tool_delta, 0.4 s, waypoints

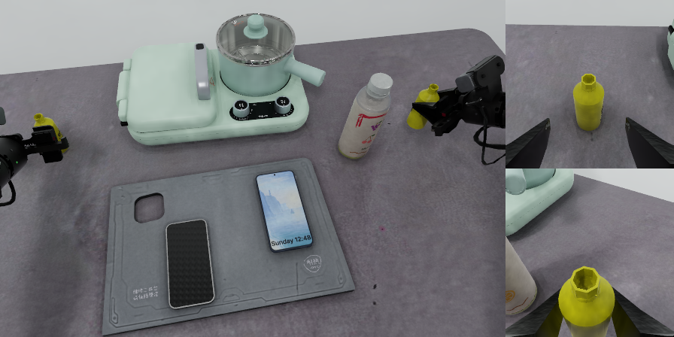R 324 499 502, -56 51 66, 77 2 64, 36. L -391 498 414, -16 51 84, 98 0 19, 61. Camera 607, 0 82 57, 100 0 0

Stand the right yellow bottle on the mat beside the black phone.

R480377463507501495464 L500500500500500500501
